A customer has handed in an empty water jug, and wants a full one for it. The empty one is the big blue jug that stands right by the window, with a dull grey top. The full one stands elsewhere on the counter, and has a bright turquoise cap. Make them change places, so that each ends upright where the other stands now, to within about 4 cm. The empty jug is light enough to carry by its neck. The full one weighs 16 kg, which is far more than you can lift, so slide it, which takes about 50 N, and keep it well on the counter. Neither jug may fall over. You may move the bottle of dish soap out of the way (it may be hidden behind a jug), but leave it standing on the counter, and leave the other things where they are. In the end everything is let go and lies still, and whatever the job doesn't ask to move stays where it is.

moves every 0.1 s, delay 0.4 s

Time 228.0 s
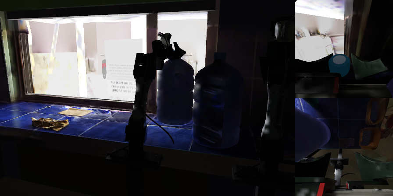C512 R639539502515587547596499471087 L552507618575462553557498418066

L502494501
L503495502
L503496503
L501498503
L500501502
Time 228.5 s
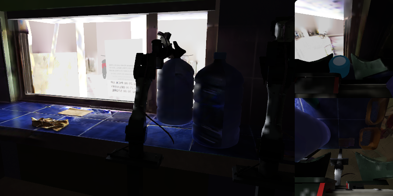C512 R639539502515587547596499471087 L552506618576462552555498417066

L500502501
hold
hold
L500502501
hold
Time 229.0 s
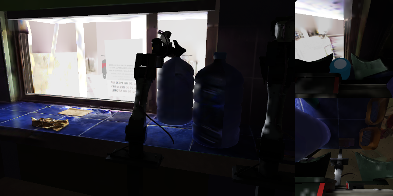C512 R639539502515587547596499471087 L552504619577462551555498417066

hold
hold
hold
L502500500500500499495
L506499500500500498495
L511498499501500498460
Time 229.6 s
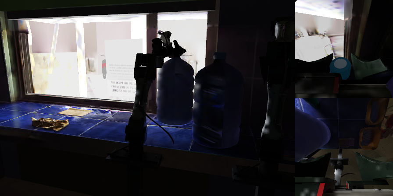C512 R639539502515587547596499471087 L552505619577462552555498417066

L514497497502500497460
L520496491503501497460
L523495490503501496460
L527494490502501496460
L532492490502501496490
L536491492502500496490
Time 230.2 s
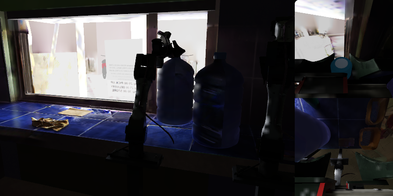C512 R639539502515587547596499471087 L552505620576462553556497417054

L539489495502500496490
L543488498502500496490
L545488499503500496490
L554485503503499496490
L553484507503497495490
L566482509503496495490
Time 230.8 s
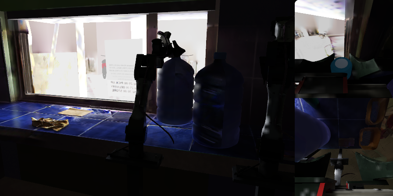C512 R639539502515587547596499471087 L552505620577462552555497416055

L559481512505494493490
L570479514504494493490
L561476514507485492490
L500500500500500500490
L500500500500500500490
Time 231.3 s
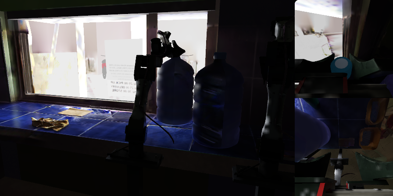C512 R639539502515587547596499471087 L553506620581466548550497413055

L506499499502495496490
L501500500501495497490
L501501501499495498490
L502501500499496499490
L502501500499496499490
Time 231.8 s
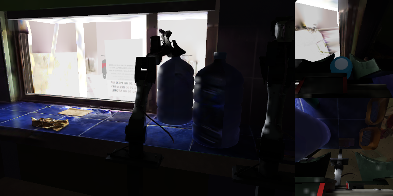C512 R639539502515587547596499471087 L554507620587473541542497409055

L497501501499496497514
L494500501499495496508
L493500501499496497506
L493493499501493495500
L493491499503490494500
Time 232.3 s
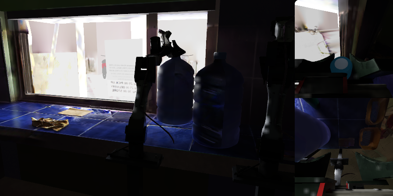C512 R639539502515587547596499471087 L554507620586471542543497410055

L492491499502488494500
L493492499502489495500
L494493499501491496500
L496493499501494498500
L497493499501495498500
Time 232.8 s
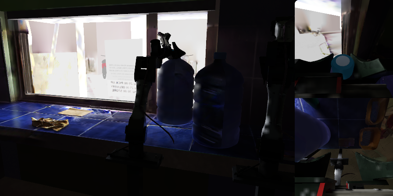C512 R639539502515587547596499471087 L553508621583467546547496412063

L499492499501496499500
L499491500501496499500
L500490500501496499500
L501489501502496499500
L502488501502496499500
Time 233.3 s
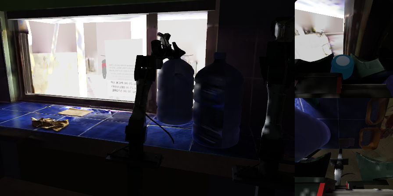C512 R639539502515587547596499471087 L552508621579464550552495415063

L501488501503496498500
L501488501504495498500
L501488501504495498500
L501488501504495498500
L501488501504495498500
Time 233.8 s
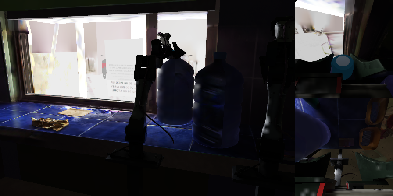C512 R639539502515587547596499471087 L553508621580466550551494414062

L501488501504495498500
L501488501504495498500
L501488501504495498500
L499489499504495498500
L498490497504495498500
L498491497503495498500
L499491498503495499500
L500491499503495499500
L500490499503495499500
L501489499503495499500
L501489500503495499500
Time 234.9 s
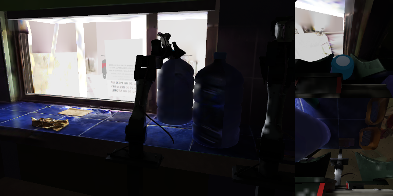C512 R639539502515587547596499471087 L552508621579466550551494414062

L501489499503495499500
L501489499503495499500
L501489499503495498500
L501489499503495498500
L501489499503495498500
L501489499503495498500
L501489500503495498500
L497491497503495498500
L494492495503495498500
L492493494502495499500
L493494494501496499500
L494494494501497500500
L495494494
L496494494
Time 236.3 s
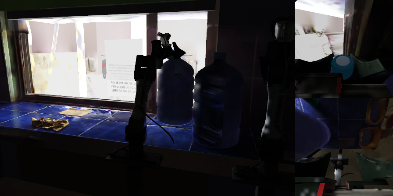C512 R639539502515587547596499471087 L552508621579465551552495415062

L497493495
L498493496
L500492497
L501491498
L503490499
L503490499503498500500
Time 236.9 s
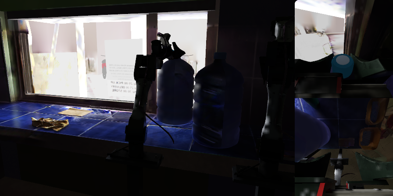C512 R639539502515587547596499471087 L552508621578465552553494416062

L502489499503498499500
L501490499503499499500
L501490498503499499500
L501490498503499499500
L501491499503499499500
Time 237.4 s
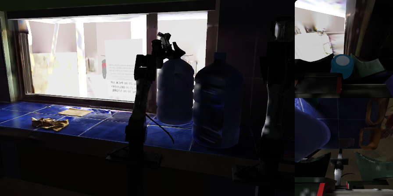C512 R639539502515587547596499471087 L552508621578466553554494416062

L501491498
L501494499
L500498500
L500498500
hold
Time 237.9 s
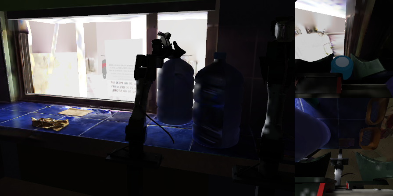C512 R639539502515587547596499471087 L552507621577464553555494416062

hold
hold
L504499498
L510497497501500499500
L516495496502500498460
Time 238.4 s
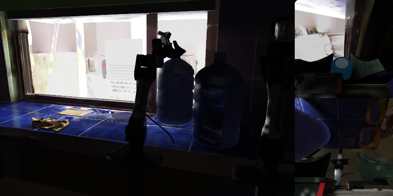C512 R639539502515587547596499471087 L552506621577463553555495417062

L522493496502500498460
L528492497502499497460
L531490495503499496460
L533490493503499495460
L536489491504499494490
L539489493504499494490
L541489495503499495490
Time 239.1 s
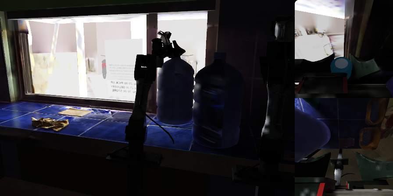C512 R639539502515587547596499471087 L553505621577464552554496416055

L544488497503499495490
L545488499503499495490
L551488498503499495490
L550487504503496494490
L555487504503495493490
L551487508503493492490
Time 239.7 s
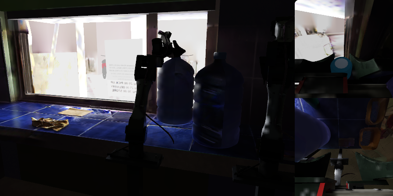C512 R639539502515587547596499471087 L553505621579465551553497415054

L563483511504485491490
L554481515506478491490
L566477519507470490490
L556476523508464490490
L568474526508462488490
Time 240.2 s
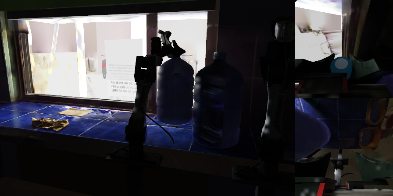C512 R639539502515587547596499471087 L553506621584469545547497412055

L571472527508462488490
L563473528508459489490
L575469532510456486490
L578467534510456486490
L567468534510458487490
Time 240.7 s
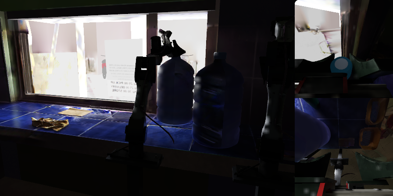C512 R639539502515587547596499471087 L554507620586473543544498410055

L578465539510455485490
L578463533513454483490
L565466535512455484490
L579462540511452483490
L567463539513455484490
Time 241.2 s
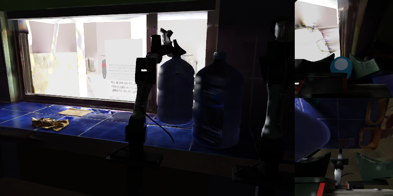C512 R639539502515587547596499471087 L555507620588477541542497409055

L500500500500500500490
L500500500500500500490
L491501500
L490501500
L493502499
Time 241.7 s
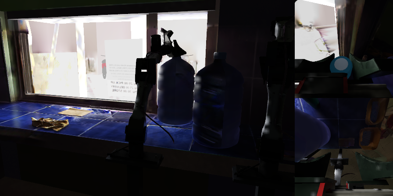C512 R639539502515587547596499471087 L555508619590479538538497408054

L493500500500497498514
L491498502500493495509
L489497503500487494508
L488493502500484492500
L486489501502482491500
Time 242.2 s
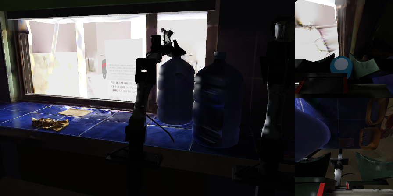C512 R639539502515587547596499471087 L555508619590479538538498408055

L487489502503481491500
L489492502502483493500
L490494502501485494500
L491495500500490496500
L491496499499493498500
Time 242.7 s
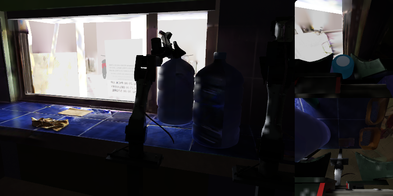C512 R639539502515587547596499471087 L553508621581469550552499415064

L492496498499496499500
L493496498499497499500
L495495499499497499500
L496495500499497499500
L497494501499497499500
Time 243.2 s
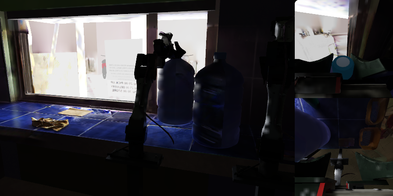C512 R639539502515587547596499471087 L552507622572464559562498422064

L498493502499497499500
L498492502500497499500
L498492502500497498500
L498493502500497498500
L498495502
L498495502
L498495502
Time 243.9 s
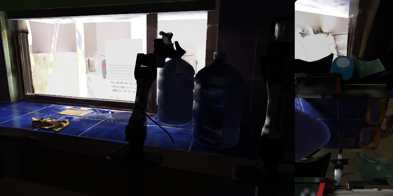C512 R639539502515587547596499471087 L552506622572464559563498422064

L498495502
L498495502
L498497501500497498495
L501498502501496498495
L502497505501494497460
L500497507501492496460
L497497511501489495460
L497498512502487494460
L496497513502486493460
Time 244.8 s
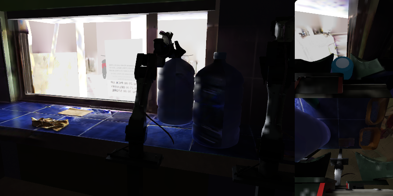C512 R639539502515587547596499471087 L553506622573464558562498421058

L496498514502485493490
L498498517501485493490
L500497520501485493490
L502496522500485494490
L504495525500486494490
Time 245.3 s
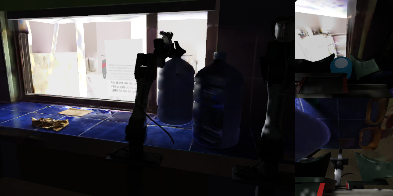C512 R639539502515587547596499471087 L553506621574464557561499421055

L506493525501480494490
L505492524502474494490
L504492524503469494490
L508490527503461493490
L510490528503458494490
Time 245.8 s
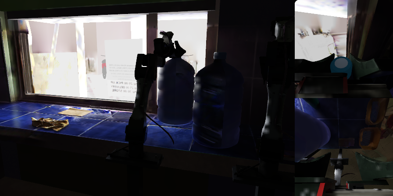C512 R639539502515587547596499471087 L553506622574465557561499421055

L522487530503452493490
L529486530503449493490
L525486532503447494490
L538484534503441492490
L542484531505439492490
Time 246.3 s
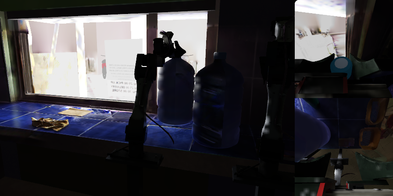C512 R639539502515587547596499471087 L553506622575466556560500420055

L545484531505435492490
L550484531505432492490
L539483533506433493490
L542483528508437491490
L529485522509437490490
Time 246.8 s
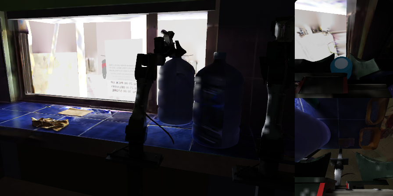C512 R639539502515587547596499471087 L554506622575469558561500421055

L530483523512434488490
L532482521512435488490
L522483521511438488490
L529479521513437487490
L528478518513438487490
